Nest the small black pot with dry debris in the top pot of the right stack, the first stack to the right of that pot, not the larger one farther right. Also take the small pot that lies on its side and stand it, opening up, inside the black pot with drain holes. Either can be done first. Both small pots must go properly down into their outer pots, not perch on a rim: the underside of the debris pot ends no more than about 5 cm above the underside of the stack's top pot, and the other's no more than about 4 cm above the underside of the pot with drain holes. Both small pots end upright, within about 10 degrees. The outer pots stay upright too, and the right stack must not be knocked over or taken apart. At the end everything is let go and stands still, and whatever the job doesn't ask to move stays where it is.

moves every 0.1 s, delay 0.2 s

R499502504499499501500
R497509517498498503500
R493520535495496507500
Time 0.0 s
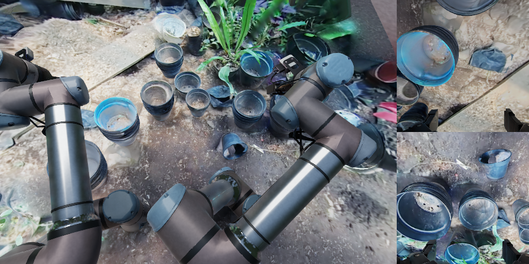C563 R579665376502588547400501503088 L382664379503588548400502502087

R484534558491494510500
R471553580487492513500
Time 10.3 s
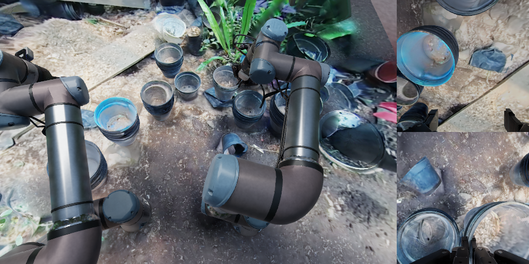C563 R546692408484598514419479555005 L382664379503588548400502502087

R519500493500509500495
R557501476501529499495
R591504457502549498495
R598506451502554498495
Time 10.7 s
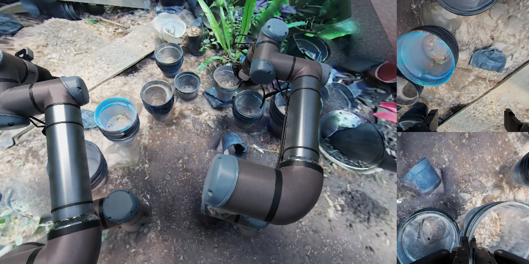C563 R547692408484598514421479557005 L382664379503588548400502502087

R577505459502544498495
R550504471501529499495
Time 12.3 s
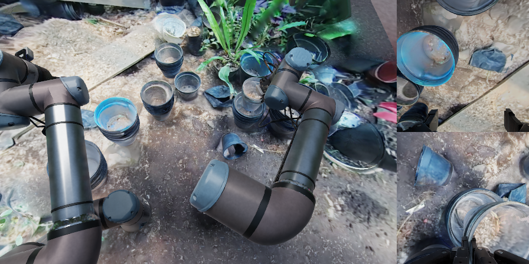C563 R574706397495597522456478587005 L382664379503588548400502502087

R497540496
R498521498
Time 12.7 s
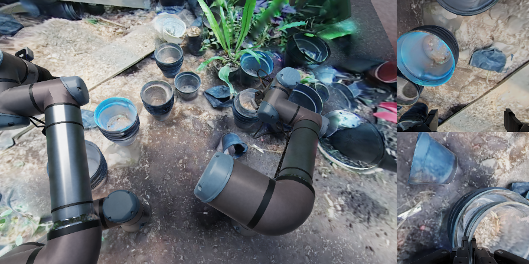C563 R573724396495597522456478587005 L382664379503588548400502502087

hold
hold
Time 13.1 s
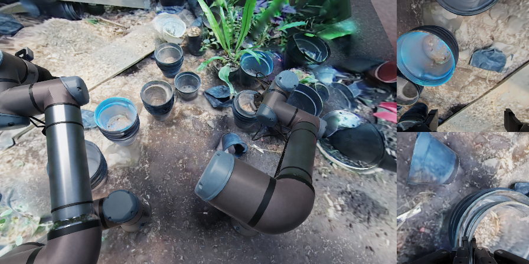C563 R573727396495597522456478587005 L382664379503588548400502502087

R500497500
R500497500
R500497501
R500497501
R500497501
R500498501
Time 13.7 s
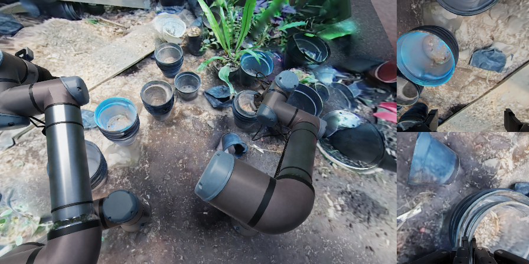C563 R573727396494597522456478587005 L382664379503588548400502502087

hold
hold
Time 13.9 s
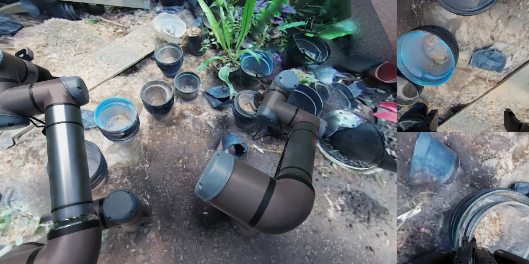C563 R573726396495597522456478587005 L382664379503588548400502502087

hold
R500499501500500500514
R500499500500500500512
R500497500500500500514
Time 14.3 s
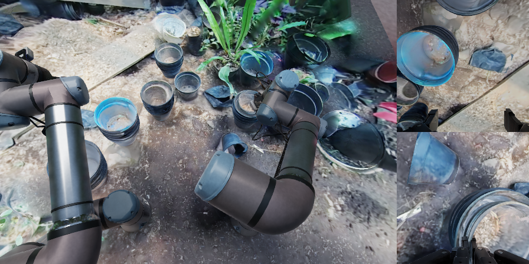C563 R573726396495597522456478587005 L382664379503588548400502502087

R500496500500500500514
R500490500500500500509
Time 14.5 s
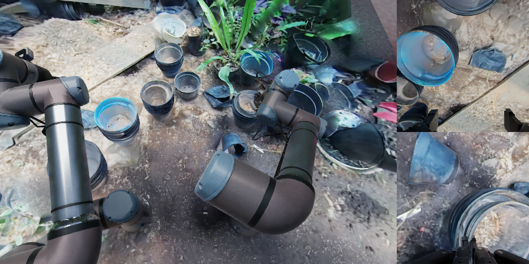C563 R573726396495597522456478587009 L382664379503588548400502502087

R500485499500500500505
R500481499
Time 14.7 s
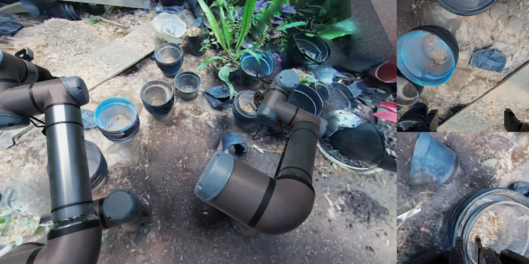C563 R573726396495597522456478587018 L382664379503588548400502502087

R500483499
R500482499500500500519
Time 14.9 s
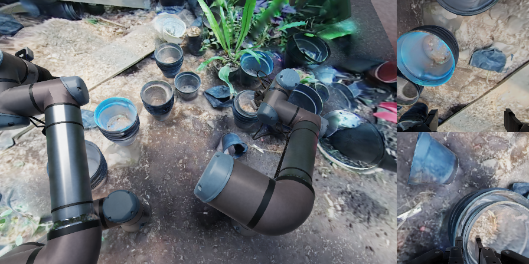C563 R573724396495597522456478587020 L382664379503588548400502502087

R501481499500500500518
R501479499500500500518
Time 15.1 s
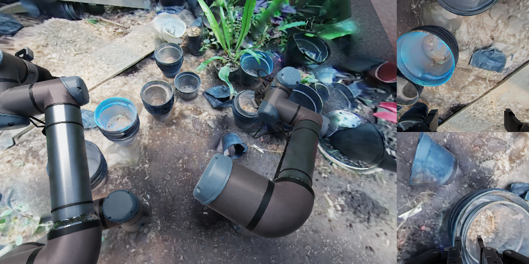C563 R573722396495597522456478587023 L382664379503588548400502502087

R501477499500500500518
R501482499500500500506
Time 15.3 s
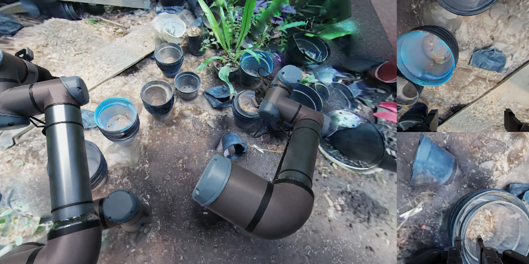C563 R573720396495597522456478587028 L382664379503588548400502502087

R500487499
R500493499
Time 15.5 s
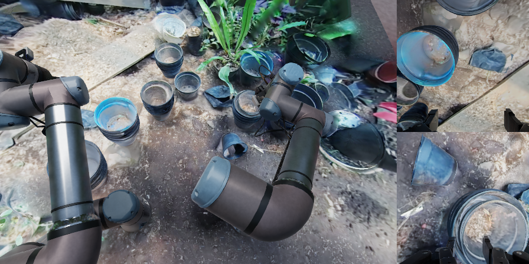C563 R573717395495597522456478587041 L382664379503588548400502502087

R500496500
hold
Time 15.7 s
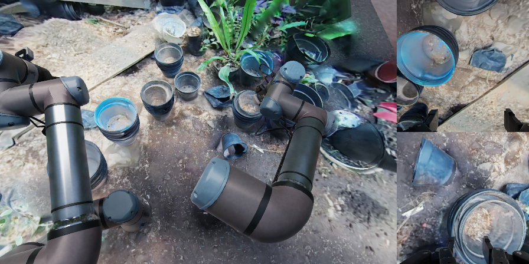C563 R573715395494597522456478587041 L382664379503588548400502502087

hold
hold
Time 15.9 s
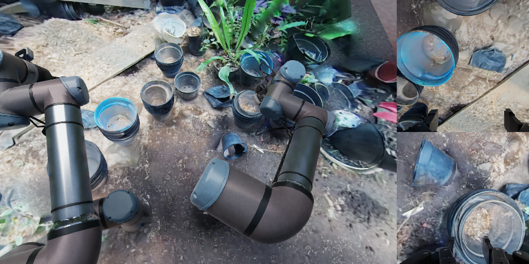C563 R573714395495597522456478587041 L382664379503588548400502502087

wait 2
R500501498
R499502493500498501500
R498504486500495502500
R495506477499491502500
R492508468499487503500
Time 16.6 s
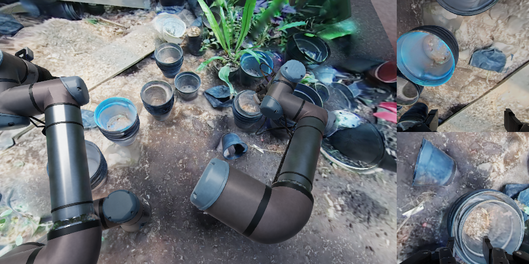C563 R573714395494597522456478587041 L382664379503588548400502502087

R489511460500483504500
R485513454501480505500
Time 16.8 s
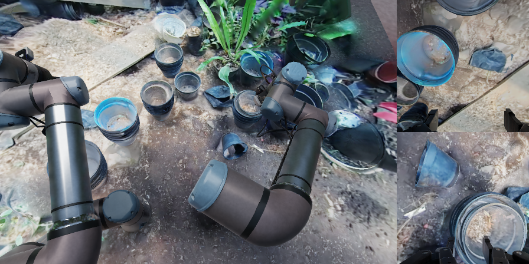C563 R573715393493597522453477585041 L382664379503588548400502502087

R482516449502477506500
R477518447503475507500
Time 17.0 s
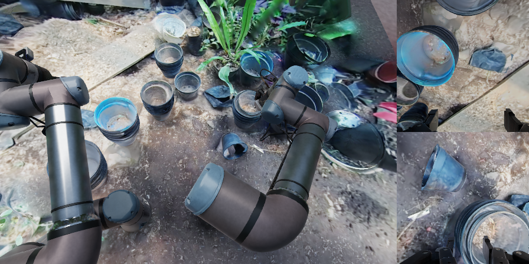C563 R572716388490597521448477582041 L382664379503588548400502502087

R473520446504474507500
R470521446506473508500
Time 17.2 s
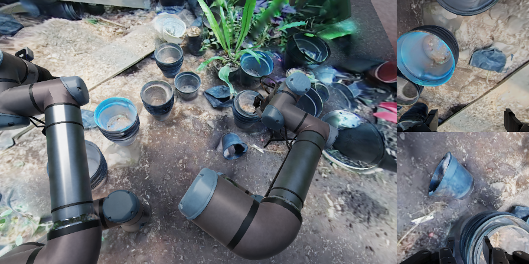C563 R570717382486597520441475577041 L382664379503588548400502502087

R467523448508473508500
R464524452510473508500
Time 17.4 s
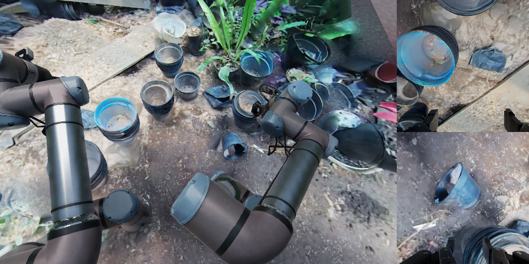C563 R567720376481596520434472569041 L382664379503588548400502502087

R463525456512474508500
R462526462513475507500
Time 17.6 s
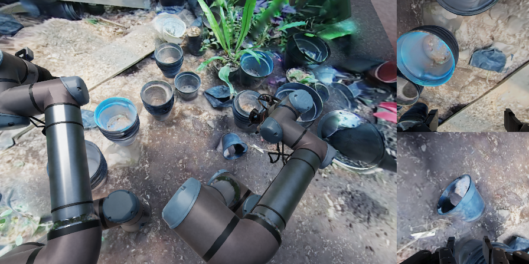C563 R563722369475595520427468561041 L382664379503588548400502502087

R463525467514477506500
R465525473514479506500
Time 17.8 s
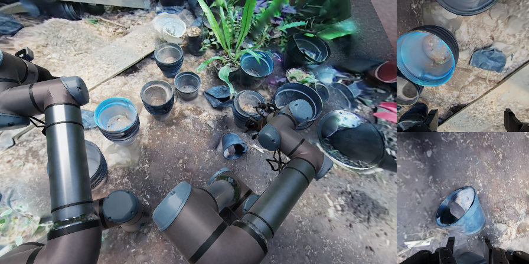C563 R559725363469593521422463551041 L382664379503588548400502502087

R468523478514481505500
R472521483514484504500
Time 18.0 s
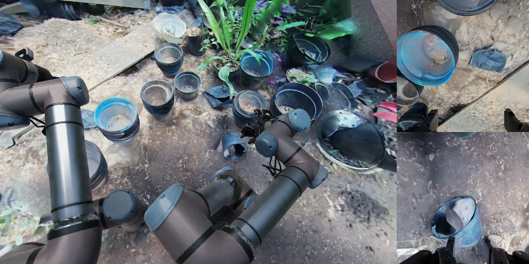C563 R555728359465591523419458540041 L382664379503588548400502502087

R476518487512487503500
R481515491510490502500
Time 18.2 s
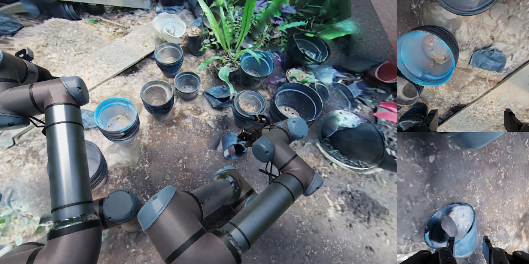C563 R551731356460588525417454531041 L382664379503588548400502502087

R486512494508493502500
R491508496505495501500
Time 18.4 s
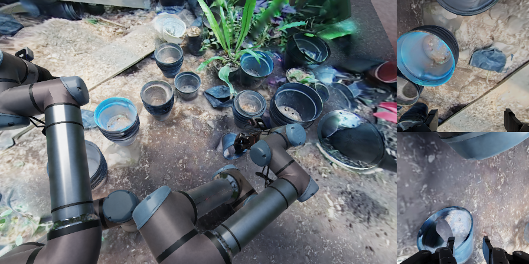C563 R548733354458586527416451523041 L382664379503588548400502502087

R494505498503497501500
R497503499
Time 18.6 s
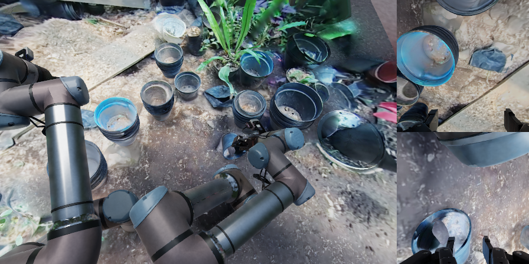C563 R546734354456585529416450519041 L382664379503588548400502502087

R498502499
hold
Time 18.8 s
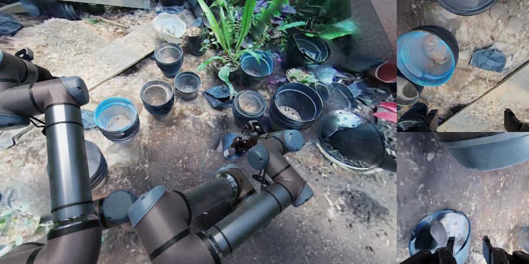C563 R545735353455584530416449517041 L382664379503588548400502502087

hold
hold
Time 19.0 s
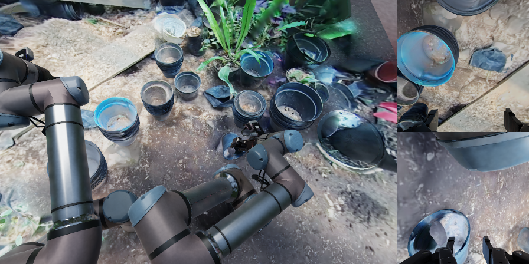C563 R545735353455584530416449516041 L382664379503588548400502502087

R497506501
R493510503
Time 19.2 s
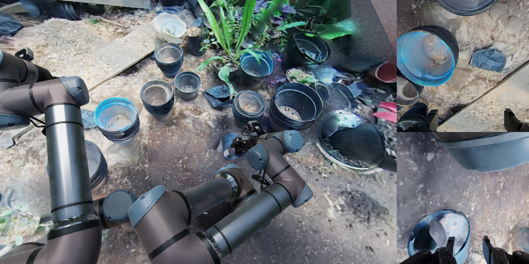C563 R545735353455584530416449516041 L382664379503588548400502502087

R493511504
R491514505
R490516506
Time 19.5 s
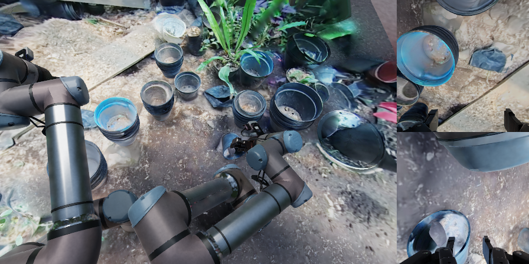C563 R544736353455584530416449516041 L382664379503588548400502502087

R490515505
R489517506
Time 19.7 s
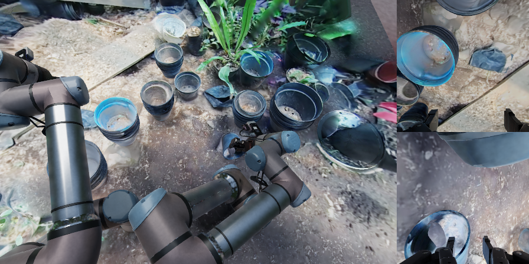C563 R543737354455584530416449516041 L382664379503588548400502502087

R489518506499501500500
R490517506
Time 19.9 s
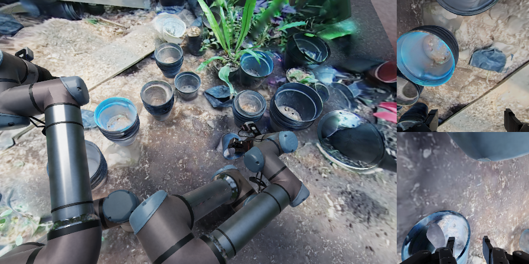C563 R542739355455584530416449516041 L382664379503588548400502502087

R489518506
R489518506
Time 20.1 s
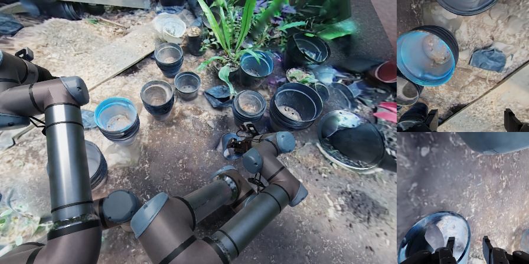C563 R541741355455584530416449516041 L382664379503588548400502502087

R489518506
R490518506500500500492
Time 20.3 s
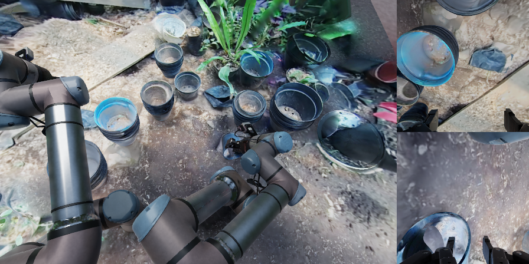C563 R540744356455584530416449517041 L382664379503588548400502502087

R491517506500500500492
R492515506500500500474
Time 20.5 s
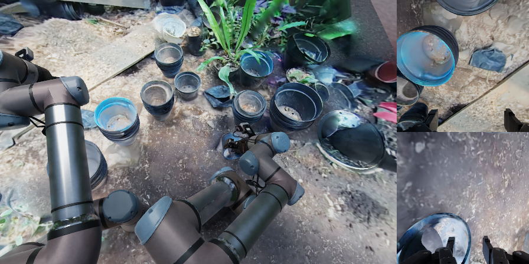C563 R538746357455584530416449517041 L382664379503588548400502502087

R493513505500500500474
R494510504500500500466
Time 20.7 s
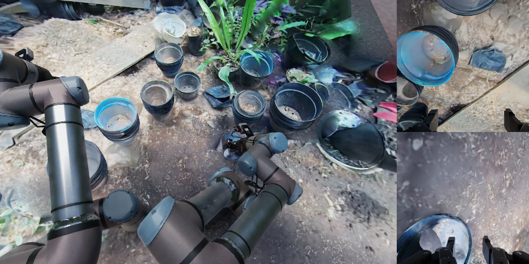C563 R537748357455584530416449517038 L382664379503588548400502502087

R496507502500500500468
R497505501500500500480
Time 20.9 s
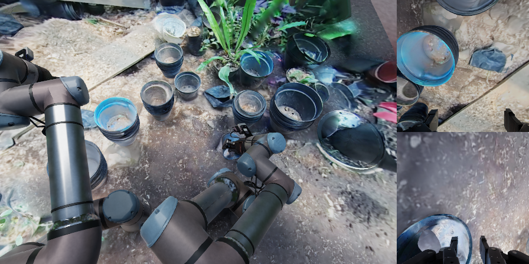C563 R536749358455584530416449517026 L382664379503588548400502502087

R498503501500500500486
R499501500500500500495
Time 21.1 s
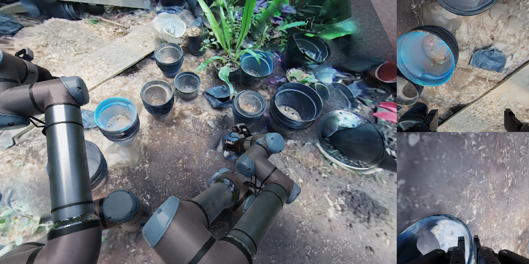C563 R536750358455584530416449517010 L382664379503588548400502502087

R499500500500500500495
R499496500500500500495
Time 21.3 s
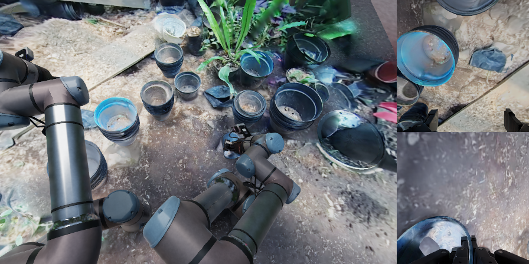C563 R536751358455584530416449517006 L382664379503588548400502502087

R499491500
R499486500503493498495
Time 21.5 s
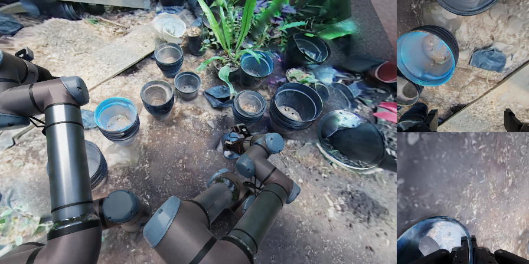C563 R536751358455584530416449517006 L382664379503588548400502502087

R500482500507486495495
R500480500511479492495
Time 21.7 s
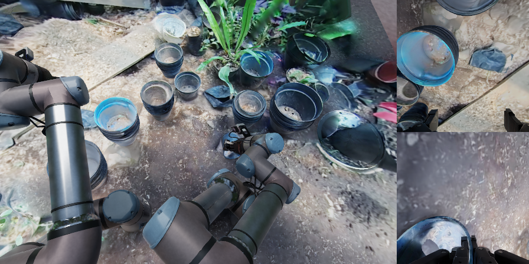C563 R536750358455584530416449517006 L382664379503588548400502502087

R500479500513475491495
R500479500514472490495
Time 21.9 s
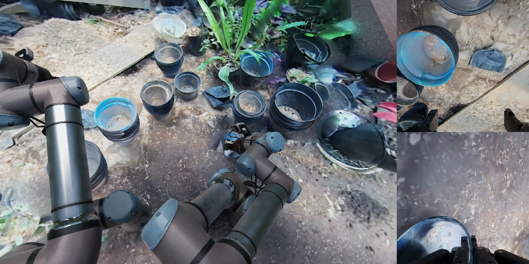C563 R535748358455584530414450512006 L382664379503588548400502502087

R500479500515471489495
R500479500515471489495
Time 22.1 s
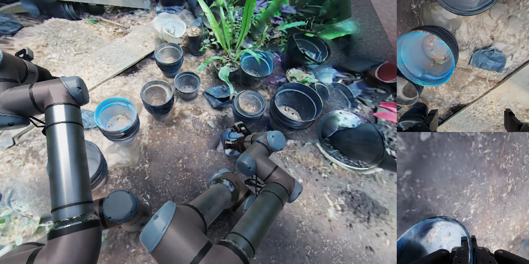C563 R535745358455584530412453500006 L382664379503588548400502502087

R500479500515471489495
R500479500515471489495
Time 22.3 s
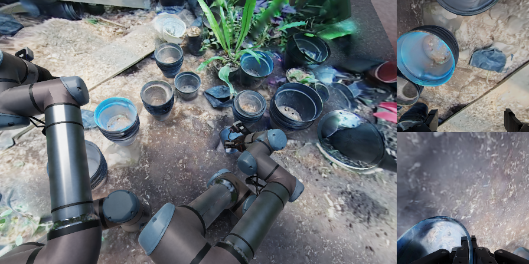C563 R535743358455584529411457487006 L382664379503588548400502502087

R500479500515471489495
R500479500515471489495
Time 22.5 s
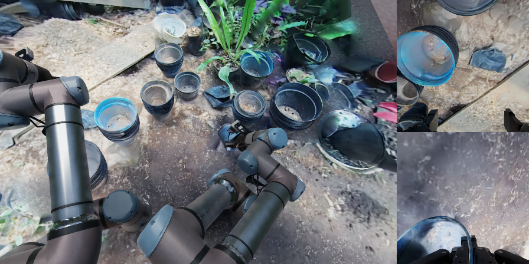C563 R535741358455584529411462473006 L382664379503588548400502502087

R500479500515471490495
R500479500515471490495
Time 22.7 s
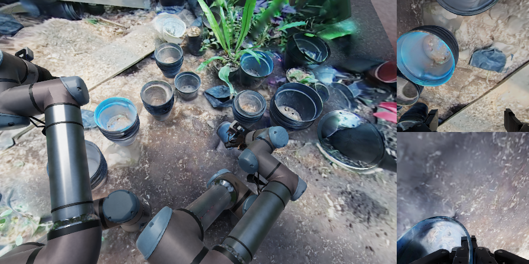C563 R535738358455584529414468461006 L382664379503588548400502502087

R500479500515471490495
R501478501515471489495
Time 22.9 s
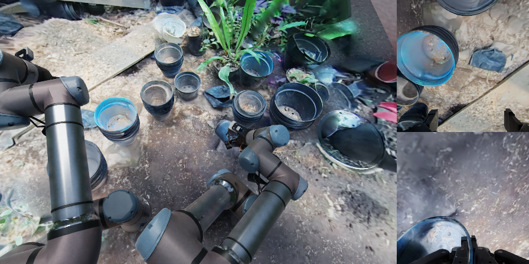C563 R535736358455584529418475448006 L382664379503588548400502502087

R501478501516471489495
R501483501512478492495
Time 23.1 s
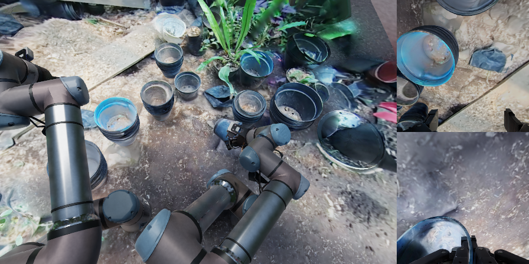C563 R535733358455584529424481437006 L382664379503588548400502502087

R500488500508485494495
R500493500505491497495
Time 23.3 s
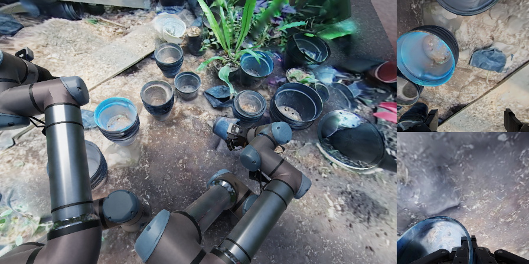C563 R535731358455584529432489428006 L382664379503588548400502502087

R501496500502496498495
R501498500
